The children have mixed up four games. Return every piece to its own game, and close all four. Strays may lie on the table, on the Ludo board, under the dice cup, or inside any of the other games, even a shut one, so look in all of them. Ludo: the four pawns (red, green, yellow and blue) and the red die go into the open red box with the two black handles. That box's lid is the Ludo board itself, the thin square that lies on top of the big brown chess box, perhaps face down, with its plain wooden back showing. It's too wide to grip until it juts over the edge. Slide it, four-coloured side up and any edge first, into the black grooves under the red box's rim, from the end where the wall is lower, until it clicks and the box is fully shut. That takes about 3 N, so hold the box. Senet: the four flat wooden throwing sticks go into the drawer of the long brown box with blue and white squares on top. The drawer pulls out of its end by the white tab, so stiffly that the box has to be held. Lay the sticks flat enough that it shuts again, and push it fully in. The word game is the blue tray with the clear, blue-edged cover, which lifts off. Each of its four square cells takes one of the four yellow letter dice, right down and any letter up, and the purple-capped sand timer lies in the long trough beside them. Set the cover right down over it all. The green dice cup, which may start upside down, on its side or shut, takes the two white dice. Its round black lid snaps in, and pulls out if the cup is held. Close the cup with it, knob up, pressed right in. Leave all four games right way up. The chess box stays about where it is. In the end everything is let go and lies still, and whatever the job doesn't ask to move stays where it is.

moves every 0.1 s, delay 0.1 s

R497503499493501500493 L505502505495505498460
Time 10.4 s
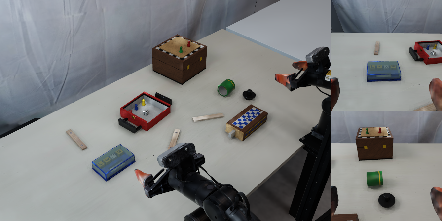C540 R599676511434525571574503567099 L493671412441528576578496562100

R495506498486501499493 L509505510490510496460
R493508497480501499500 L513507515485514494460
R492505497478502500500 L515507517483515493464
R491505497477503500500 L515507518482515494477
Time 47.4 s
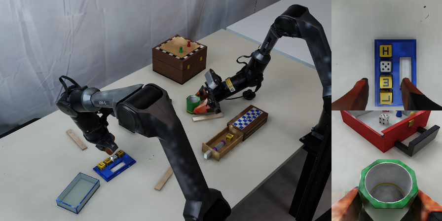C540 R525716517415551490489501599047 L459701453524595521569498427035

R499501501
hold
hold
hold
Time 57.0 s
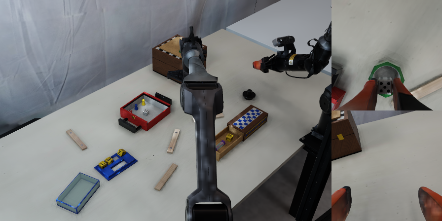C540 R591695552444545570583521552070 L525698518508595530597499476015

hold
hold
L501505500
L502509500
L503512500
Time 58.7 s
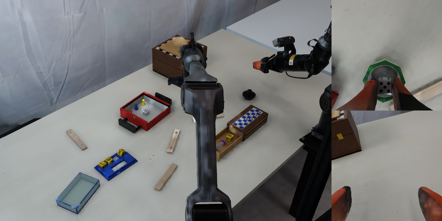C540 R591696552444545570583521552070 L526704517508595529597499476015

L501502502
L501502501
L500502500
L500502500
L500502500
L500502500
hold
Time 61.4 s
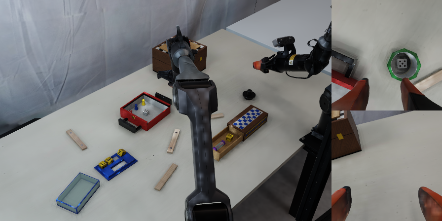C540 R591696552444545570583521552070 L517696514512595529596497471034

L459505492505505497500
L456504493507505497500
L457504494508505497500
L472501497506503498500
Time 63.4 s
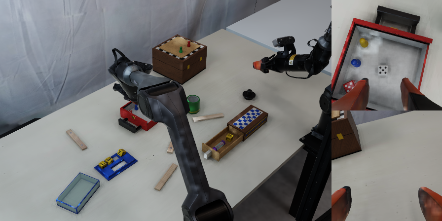C540 R591696552444545570583521552070 L483701506521589542591498458034

L499502501
L498502501
L498503501
L499503500
L500503500
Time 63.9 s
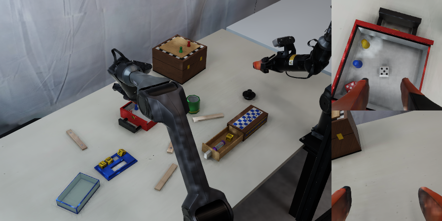C540 R591696552444545570583521552070 L483701507521588543591498459034

L500503499
L500502500
hold
hold
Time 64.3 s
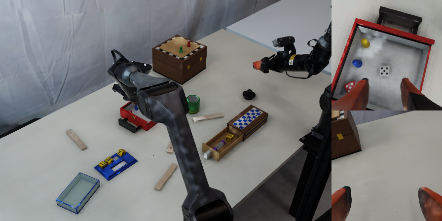C540 R591696552444545570583521552070 L483701507521588543591498459034

hold
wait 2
L503507504
L505515508501501501500
L504514507
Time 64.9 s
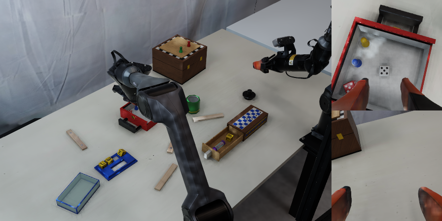C540 R591696552444545570583521552070 L483703507521588542591498459034

L504514508
L506514508
L507514508
L507511508
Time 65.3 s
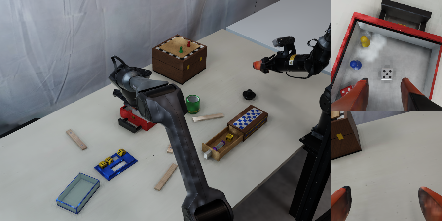C540 R591696552444545570583521552070 L483708508521588543591498460034

L506507507
L505505507
L504505507
L504506507
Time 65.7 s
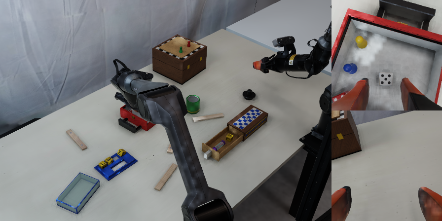C540 R591696552444545570583521552070 L484712510521588542591498460034

L505506507
L504503506
L504500505
L504498504
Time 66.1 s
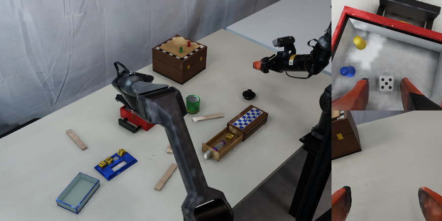C540 R591696552444545570583521552070 L484714510521588542591498460034

L504497504
L504497503
L503497503
L503498503
L502498502
hold
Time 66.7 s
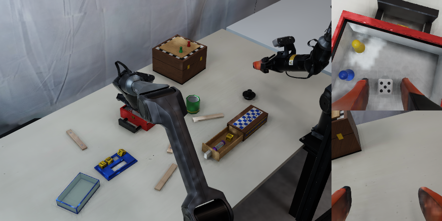C540 R591696552444545570583521552070 L485714511521588543591499459034

hold
hold
hold
L500499500500500500475
L500500500500500500475
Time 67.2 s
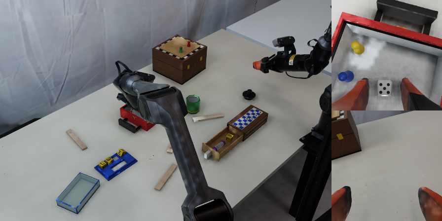C540 R591696552444545570583521552070 L485714511521588543591499459028

L500500500500500500487
L500500500500500500494
L500500500500500500494
L500500500500500500495
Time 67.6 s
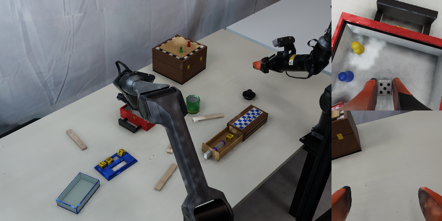C540 R591696552444545570583521552070 L485714511521588543591499459015

L500488499
L500476499
L500465499
L500457497
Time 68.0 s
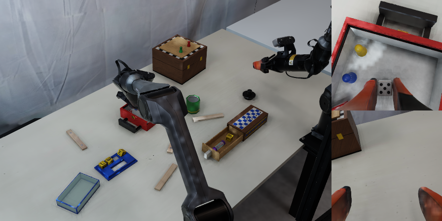C540 R591696552444545570583521552070 L485711512520587544591500459015

L506454497500501500490
L512455497501501501490
L525453498502502501490
L536451500503504502490
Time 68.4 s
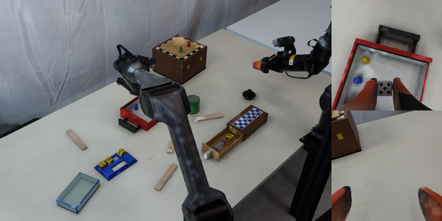C540 R591696552444545570583521552070 L487697513521587546591501458015

L542460501502505501490
L543471500501505501490
L541480499499505500490
L541488499498505500490
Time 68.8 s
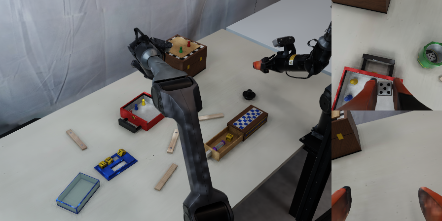C540 R591696552445545570583521552070 L500683515522585549588504453015

L541493500498504500490
L541494501498504500490
L539503502496504500490
L537513502495504500490
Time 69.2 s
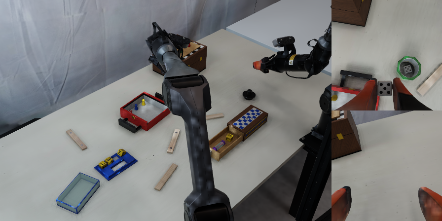C540 R591696552445545570583521552070 L514681516525585547585503448015

L532518502494503500490
L524530500494503499490
L516535500494502500490
L508528499496501500490
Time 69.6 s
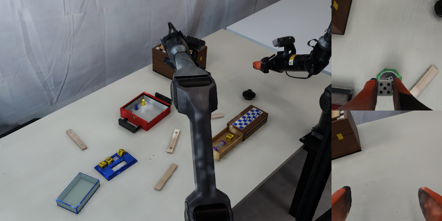C540 R591696552445545570583521552070 L525686517527587542583501444015

L502527500
L500526500
L499525500
L500521499
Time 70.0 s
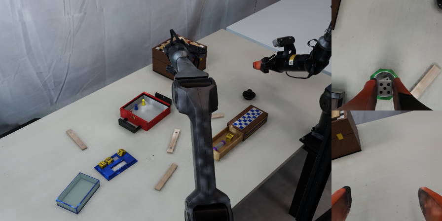C540 R591696552445545570583521552070 L526693517527587540583500444015

L500518499
L500516499
L500515499
L500515499
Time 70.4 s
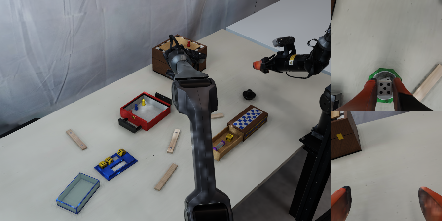C540 R591696552445545570583521552070 L526697517527587540583500444015

L500515499
L501515498
L501513498
L501511498
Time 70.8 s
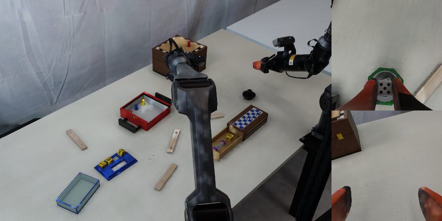C540 R591696552445545570583521552070 L526700517527587541583500444015

L500508498
L500507498
L500507498
L500506498
L500505498
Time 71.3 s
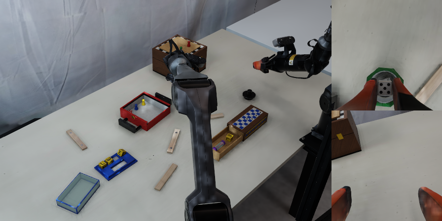C540 R591696552445545570583521552070 L526702517527587540583500444015

L500503498
hold
hold
hold
